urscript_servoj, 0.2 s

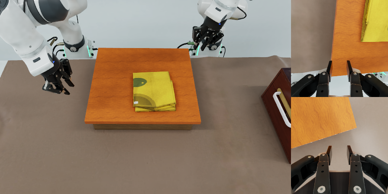R joints 41 -5 -35 -113 13 110 -68, 536 -297 239, -2 25 -97, 94 -33 -10, 34. L joints -21 -41 -4 -147 -17 112 -20, 324 227 239, 2 -26 -97, 9 -96 26, 34. Camera 1051 -40 870, -59 3 -80, 4 100 1
servoj([0.7089, -0.0813, -0.6075, -1.9760, 0.2273, 1.9283, -1.1805]) # right
rq_move(157) # right
servoj([-0.3644, -0.7193, -0.0614, -2.5611, -0.3034, 1.9536, -0.3411]) # left
rq_move(157) # left

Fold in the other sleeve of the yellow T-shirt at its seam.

halt
